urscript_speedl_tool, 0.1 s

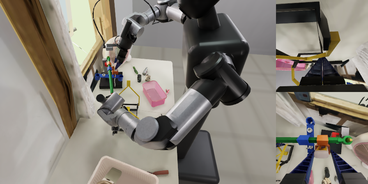R -146 632 868, -48 87 -10, -21 -1 98, 57. L -109 777 590, 1 87 50, -100 0 2, 4. Camera 828, 1 71 70, 100 -1 0

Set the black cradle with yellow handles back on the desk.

speedl(in_tool([0.000, 0.000, 0.000, 0.00, 0.00, 0.00]), a=5) # right
rq_move(111) # right
speedl(in_tool([0.015, 0.006, 0.016, 0.00, 0.00, 0.00]), a=5) # left
rq_move(255) # left
